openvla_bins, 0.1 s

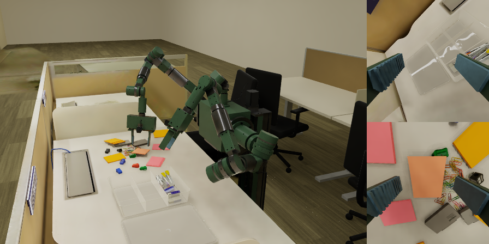R -235 115 1805, -6 98 17, -98 -9 17, 86. L -66 89 1249, -52 85 6, 18 4 98, 86. Base. Head -18 46. Camera 791, 0 -94 -34

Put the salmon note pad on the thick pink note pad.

128 136 129 128 128 128 255 128 128 128 128 128 128 255 128 128 128 128 128
